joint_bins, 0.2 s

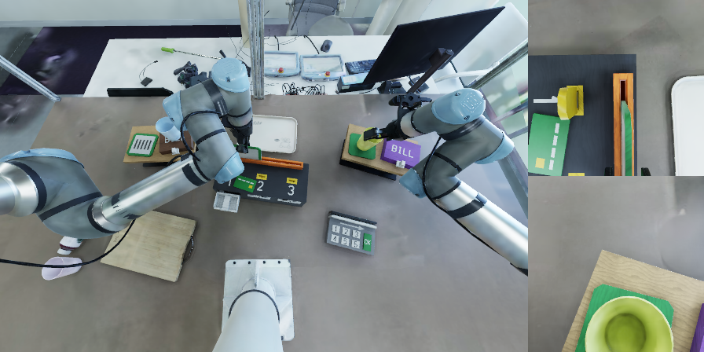R joints 59 -83 107 -72 112 49, 573 -480 198, 34 0 -94, -2 -100 0, 88. L joints -41 -148 -86 -75 -118 -140, 530 33 220, 0 0 -100, 99 -17 0, 27. Camera 192 -36 802, 35 0 -94, -1 -100 -1

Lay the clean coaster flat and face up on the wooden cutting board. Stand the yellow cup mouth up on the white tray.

128 129 124 131 128 128 255 128 128 128 128 128 128 0
